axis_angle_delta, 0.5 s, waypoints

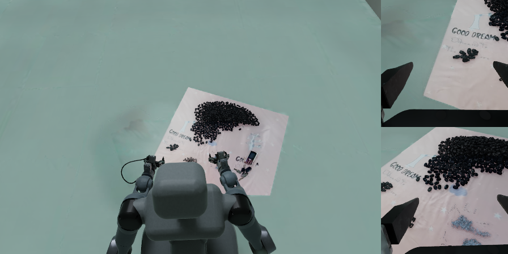R 421 -217 230, 81 11 -58, 15 -99 2, 101. L 415 218 228, 80 -11 -59, -15 -99 -1, 101. Camera -85 -37 1595, 47 0 -88, -4 -100 -2

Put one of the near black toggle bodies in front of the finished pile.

right position: 3.1 2.9 -3.0; rotation: 0.11 0.59 -0.80 6.4; gripper: 3.2
